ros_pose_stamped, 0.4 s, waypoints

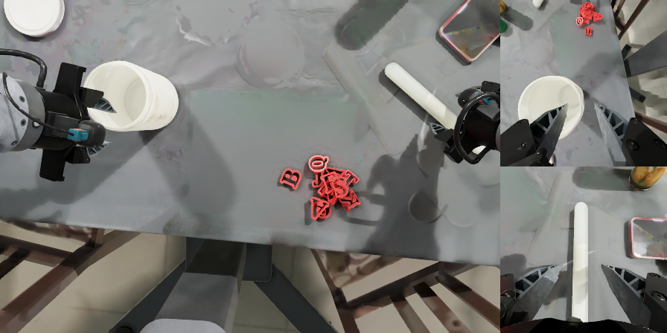R 402 -413 40, 22 27 -94, 79 -62 0, 60. L 355 110 188, -4 -28 -96, -98 19 -1, 42. Camera 366 -124 819, -9 4 -99, 4 -100 -5
right_pose: {position: {x: 0.4015, y: -0.4128, z: 0.0397}, orientation: {x: -0.885, y: -0.430, z: -0.160, w: 0.077}}
right_gripper: {position: 0.0595}
left_pose: {position: {x: 0.3553, y: 0.1096, z: 0.1880}, orientation: {x: 0.630, y: -0.764, z: 0.094, w: 0.106}}
left_gripper: {position: 0.0417}

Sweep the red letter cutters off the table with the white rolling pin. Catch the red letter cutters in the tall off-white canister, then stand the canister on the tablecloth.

right_pose: {position: {x: 0.4024, y: -0.4069, z: 0.0209}, orientation: {x: -0.885, y: -0.433, z: -0.155, w: 0.077}}
right_gripper: {position: 0.0031}
left_pose: {position: {x: 0.3527, y: 0.1059, z: 0.1728}, orientation: {x: 0.628, y: -0.765, z: 0.090, w: 0.108}}
left_gripper: {position: 0.0000}
